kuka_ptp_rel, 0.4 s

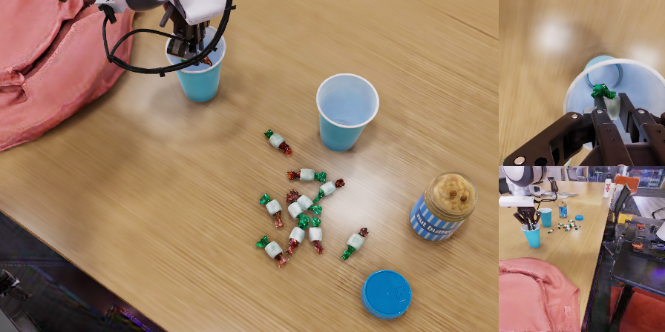R joints 19 47 -6 -95 5 141 73, 653 152 111, -2 -2 -100, 90 44 -3, 18. Camera 299 -316 921, 30 30 -91, 70 -72 0

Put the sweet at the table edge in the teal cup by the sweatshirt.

PTP_REL {A1 -0.27, A2 1.35, A3 0.25, A4 0.87, A5 0.23, A6 0.20, A7 -0.21}
GRIP(0.0)
